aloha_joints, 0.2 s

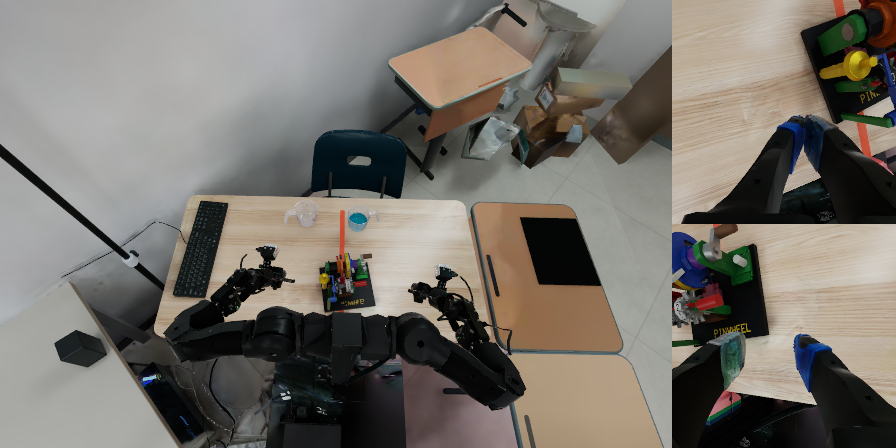R joints -61 60 33 119 88 -3 -32, 216 -239 208, 57 33 -76, -1 -91 -40, 31. L joints 15 -79 12 116 -88 7 35, 248 192 200, 43 -38 -82, -25 -92 30, 0. Camera -172 31 1268, 50 0 -87, 3 -100 2
[0.256, -1.385, 0.207, 2.033, -1.537, 0.128, 0.619, 0.00, -1.067, 1.053, 0.577, 2.081, 1.536, -0.049, -0.557, 0.34]

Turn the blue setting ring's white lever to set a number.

[0.843, -1.119, -0.468, 2.063, -1.463, 0.058, 0.722, 0.00, -1.067, 1.053, 0.577, 2.081, 1.536, -0.049, -0.557, 0.35]
